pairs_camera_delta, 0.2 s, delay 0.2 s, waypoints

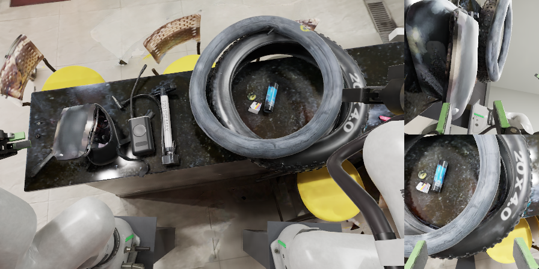R 368 -89 580, 4 -15 99, 100 -1 -4, 91. L -549 17 797, 90 -21 38, 24 -49 -84, 50. Camera 923, -2 -32 -95

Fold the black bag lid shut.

L: position x=-1 y=+4 z=-3 rotation rx=-0.9 ry=+0.2 rz=+1.3
